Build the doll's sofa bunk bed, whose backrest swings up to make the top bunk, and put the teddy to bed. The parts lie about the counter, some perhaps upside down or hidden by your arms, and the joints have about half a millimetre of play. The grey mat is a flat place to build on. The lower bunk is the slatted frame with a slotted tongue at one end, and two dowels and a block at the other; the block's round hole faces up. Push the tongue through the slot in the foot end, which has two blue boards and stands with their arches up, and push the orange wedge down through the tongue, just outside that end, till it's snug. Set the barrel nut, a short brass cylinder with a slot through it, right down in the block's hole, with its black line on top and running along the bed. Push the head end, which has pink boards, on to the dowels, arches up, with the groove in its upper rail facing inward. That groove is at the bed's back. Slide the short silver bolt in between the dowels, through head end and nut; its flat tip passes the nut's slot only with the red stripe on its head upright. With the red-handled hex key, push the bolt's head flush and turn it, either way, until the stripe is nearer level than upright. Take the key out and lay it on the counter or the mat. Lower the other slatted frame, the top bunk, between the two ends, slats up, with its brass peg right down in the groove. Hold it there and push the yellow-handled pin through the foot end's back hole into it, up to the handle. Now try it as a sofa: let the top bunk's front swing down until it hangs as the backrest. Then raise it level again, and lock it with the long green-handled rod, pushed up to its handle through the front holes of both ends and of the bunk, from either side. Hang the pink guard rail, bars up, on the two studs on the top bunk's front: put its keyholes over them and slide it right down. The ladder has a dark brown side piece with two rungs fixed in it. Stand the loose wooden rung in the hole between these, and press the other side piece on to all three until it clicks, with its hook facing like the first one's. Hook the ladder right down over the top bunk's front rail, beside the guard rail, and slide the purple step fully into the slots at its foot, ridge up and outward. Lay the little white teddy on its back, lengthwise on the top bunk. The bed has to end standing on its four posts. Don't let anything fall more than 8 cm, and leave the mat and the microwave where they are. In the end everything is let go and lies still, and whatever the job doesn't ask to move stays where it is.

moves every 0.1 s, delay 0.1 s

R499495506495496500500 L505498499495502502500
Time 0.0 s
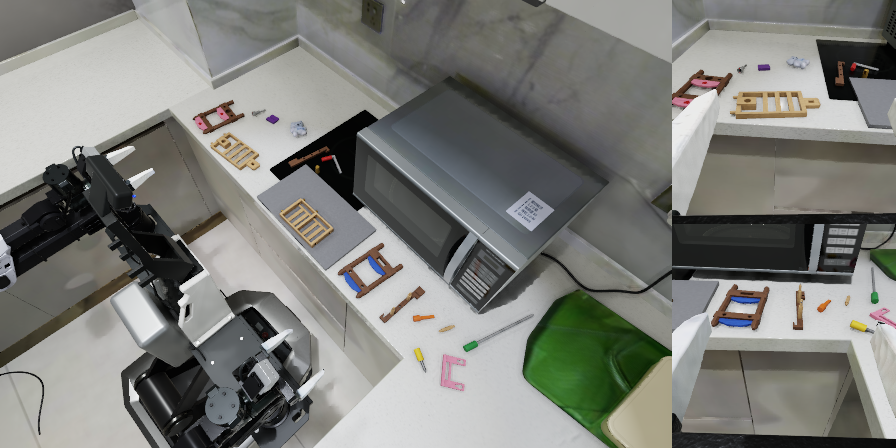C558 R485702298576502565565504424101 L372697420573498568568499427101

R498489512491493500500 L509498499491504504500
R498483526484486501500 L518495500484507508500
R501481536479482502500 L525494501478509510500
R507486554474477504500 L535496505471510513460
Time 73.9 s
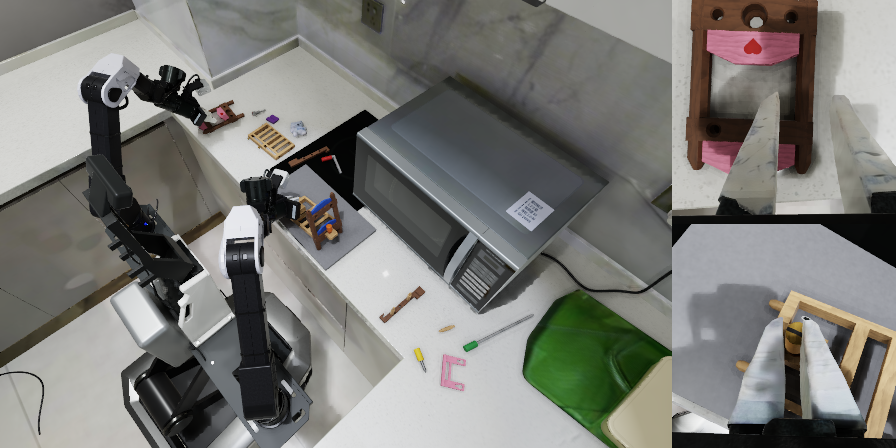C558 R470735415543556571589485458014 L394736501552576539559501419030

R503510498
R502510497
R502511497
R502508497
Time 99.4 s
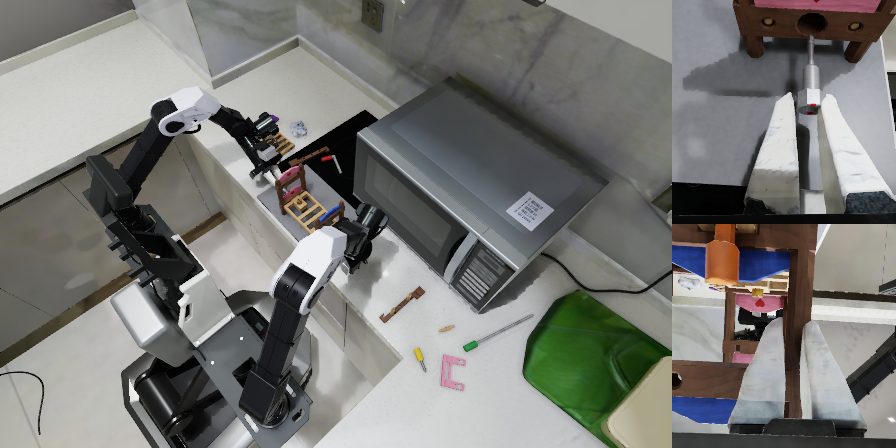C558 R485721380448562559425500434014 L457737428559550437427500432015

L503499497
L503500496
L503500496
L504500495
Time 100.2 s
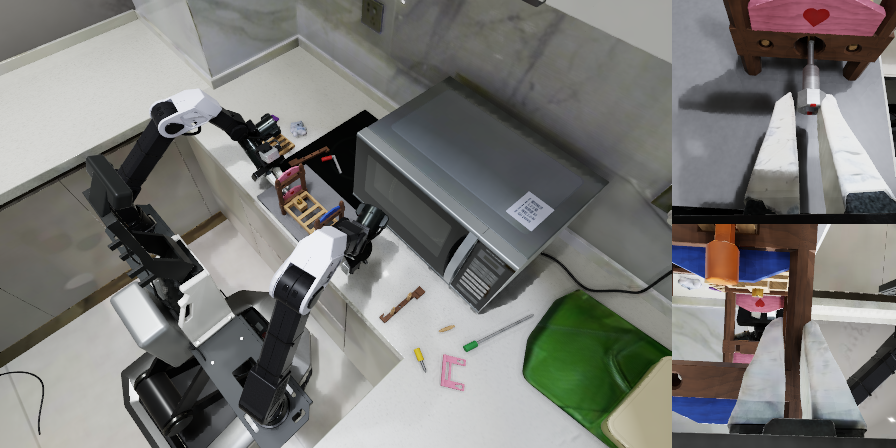C558 R485721380448562559425500434014 L459736425559549436427499432015

L504501495
L504501495
L505501495
L504501496
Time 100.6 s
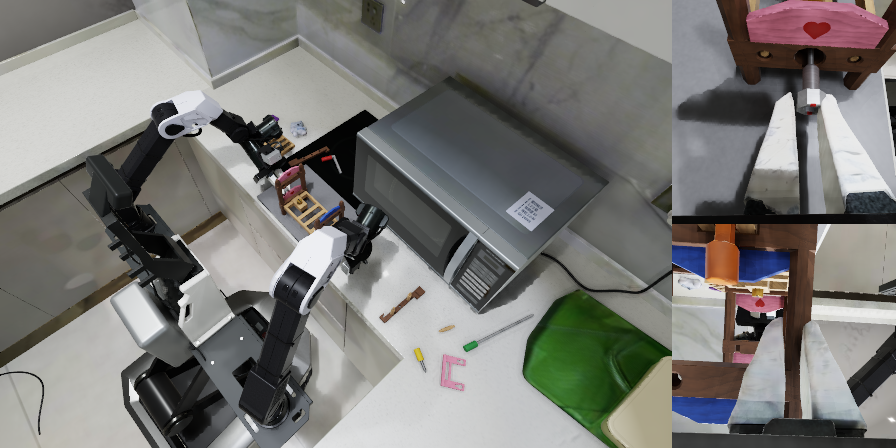C558 R485721380448562559425500434014 L461736423559549436427499432015

L504501495
L505501495
L505501495
L505500495
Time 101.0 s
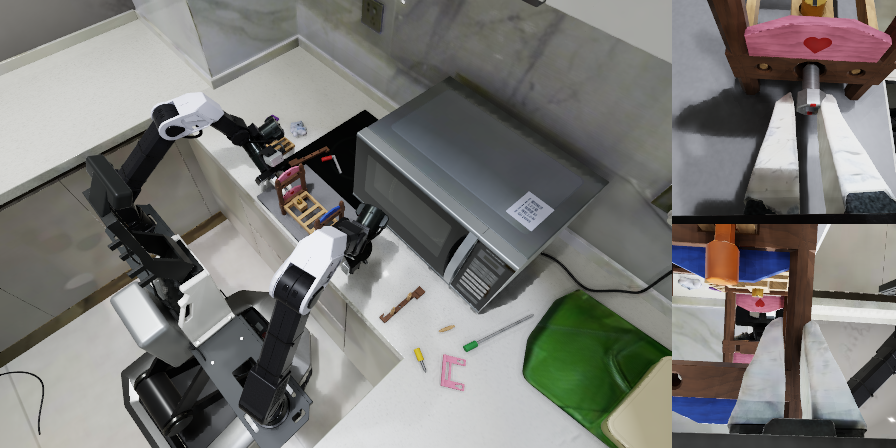C558 R485721380448562559425500434014 L462736422559549436427499432015

L505501495
L504501495
L504501495
L505501494
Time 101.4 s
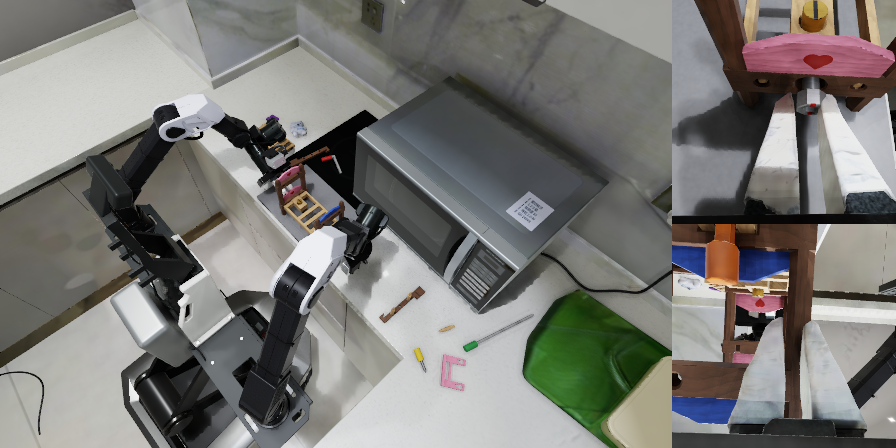C558 R485721380448562559425500434014 L464736420559549436427499432015

L505501494
L502501497
hold
hold
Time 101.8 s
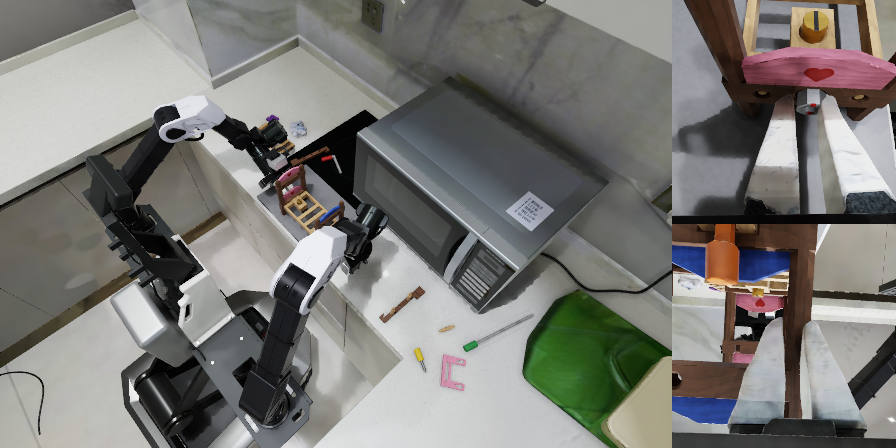C558 R485721380448562559425500434014 L465736419559549436427500432015

hold
L501501499501500500514
L500501499501500500514
L500501499500500500512
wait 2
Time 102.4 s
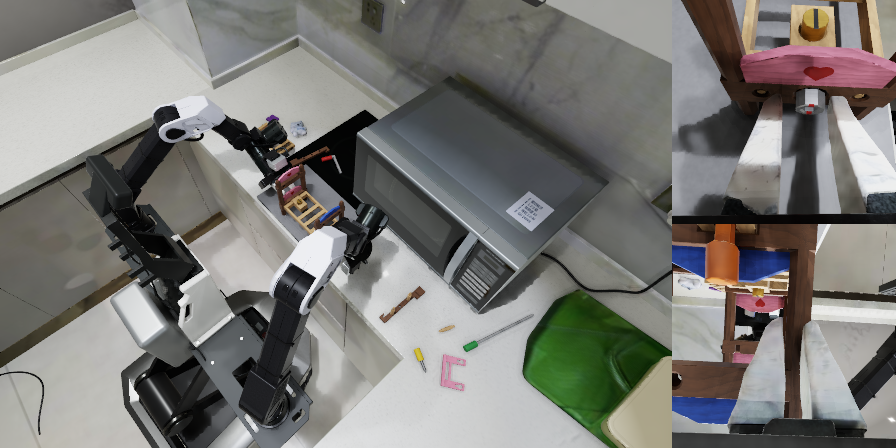C558 R485721380448562559425500434014 L465736419559550437427500432028

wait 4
L496495506
L491490512501500499500
L490482519501498500500
L493475526502495500500
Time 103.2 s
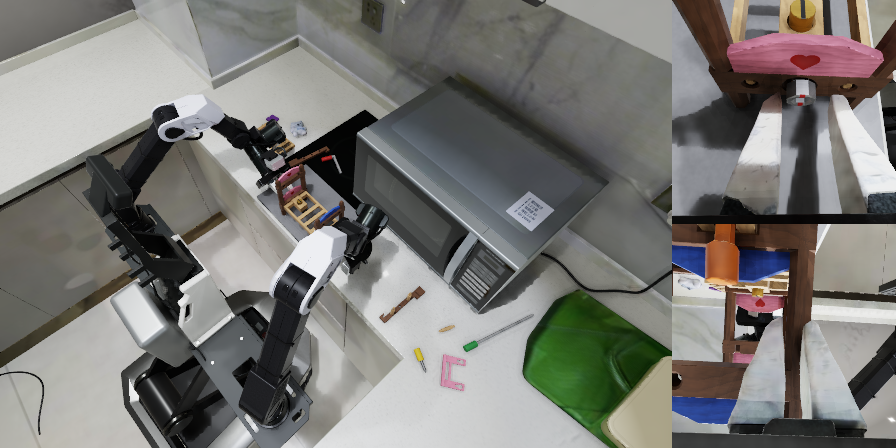C558 R485721380448562559425500434014 L461735421558551436427498432028

L507482532505487504500
L518493536508480507500
L526501541510474507500
L528504543510470507500
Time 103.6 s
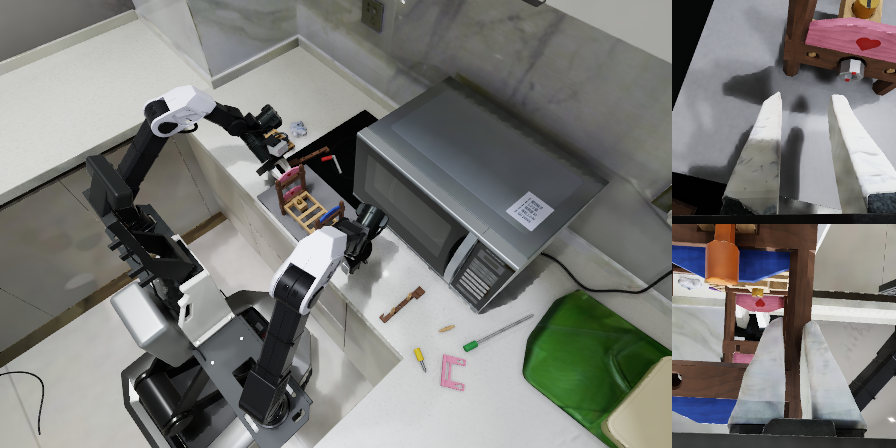C558 R485721380448562559425500434014 L465733432564560453443497418028

L529504542508468503500
L529504540507468500500
L526506539504468497500
L525507537502468494500
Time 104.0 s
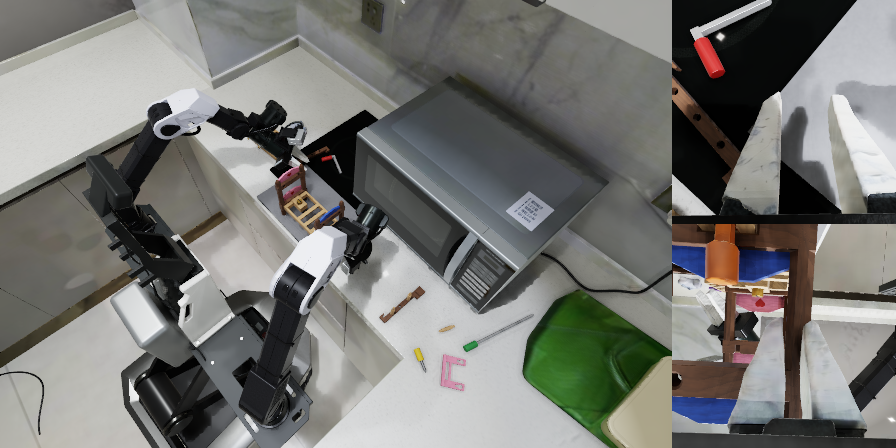C558 R485721380448562559425500434014 L476734448574567492486504401028

L522505533502472492500
L519505527502476492500
L514503519501483494500
L511500514501489495500
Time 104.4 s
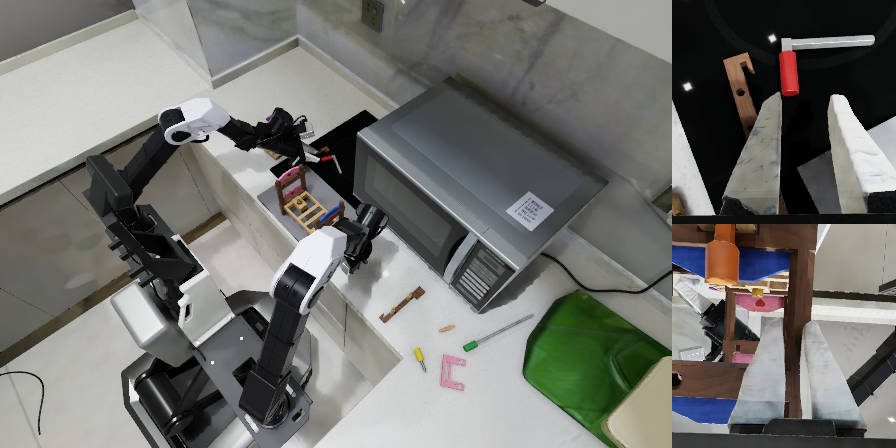C558 R485721380448562559425500434014 L484737459577560522525504403028

L508497510501494496500
L506496507501496497500
L503497505
L502497504
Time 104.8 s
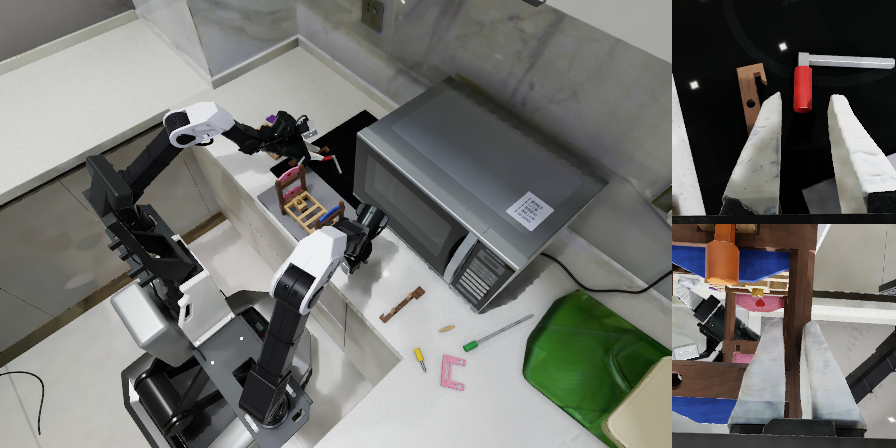C558 R485721380448562559425500434014 L486738461577557529533503406028

L502496504
L502497504
L502497504
L501498503
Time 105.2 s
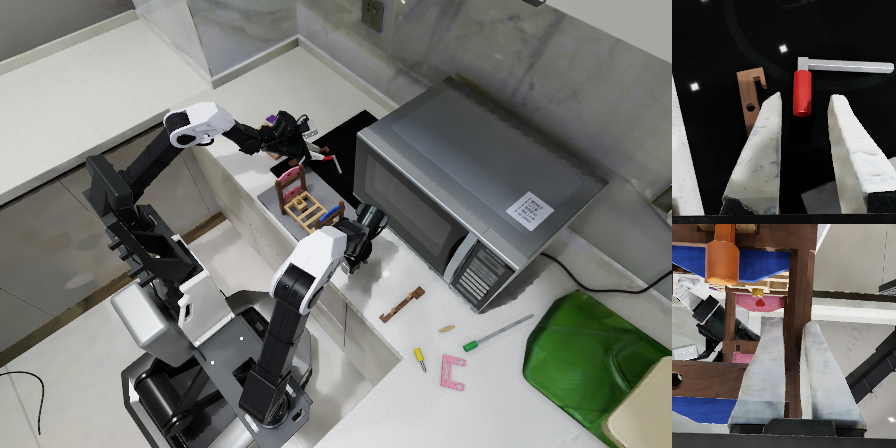C558 R485721380448562559425500434014 L487737461577556529533503406028

L500499502
hold
hold
L504507502
L507514503
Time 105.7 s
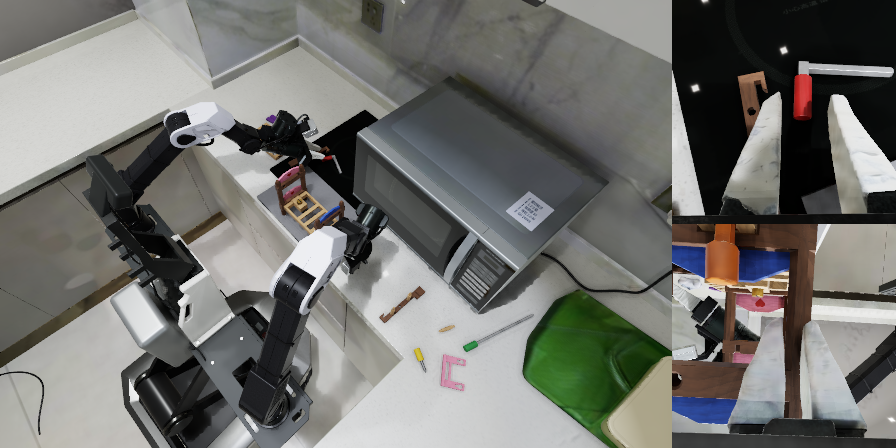C558 R485721380448562559425500434014 L488737462578556530533503406028

L506515503500501500500
L506513503
L507508503
L507506503
